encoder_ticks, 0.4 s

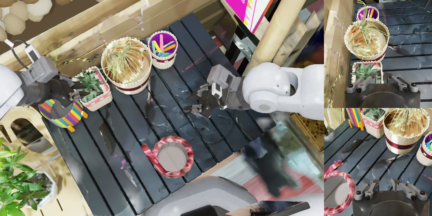R joints -26 42 -46 107 60 -42 8, 386 -48 169, 30 42 -85, 77 -63 -4, 29. L joints -16 -36 83 -79 -43 11 35, 506 213 199, 14 -46 -88, -98 -21 -5, 20. Camera 162 103 1036, 26 -9 -96, -32 -95 0
1750,2525,1529,3267,2726,1568,2139,29,1871,1638,2992,1145,1556,2168,2449,20

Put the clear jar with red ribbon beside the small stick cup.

1758,2510,1448,3337,2772,1587,2228,30,1871,1638,2992,1145,1556,2168,2449,21
